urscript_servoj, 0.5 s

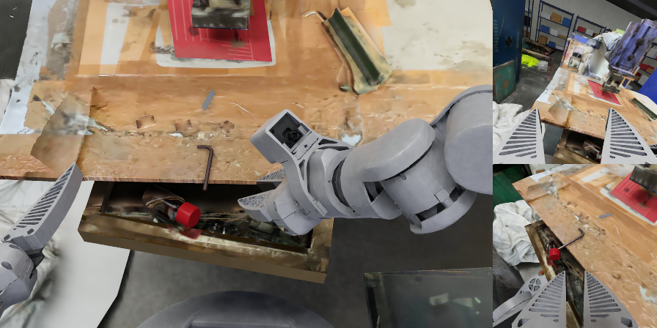R joints -12 -63 -75 -137 99 -54 -36, 410 -20 18, 33 42 -85, 79 -62 0, 30. L joints 141 -16 -9 -167 -17 30 -12, 355 249 134, 93 -3 -37, 9 -95 31, 119. Camera 43 -23 774, 48 2 -88, 5 -100 0
servoj([-0.2175, -1.0990, -1.3034, -2.3956, 1.7344, -0.9363, -0.6243]) # right
rq_move(192) # right
servoj([2.4694, -0.2842, -0.1539, -2.9085, -0.2917, 0.5278, -0.2089]) # left
rq_move(2) # left

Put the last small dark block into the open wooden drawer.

servoj([-0.1598, -1.1324, -1.2747, -2.3909, 1.7353, -0.9963, -0.5160]) # right
rq_move(191) # right
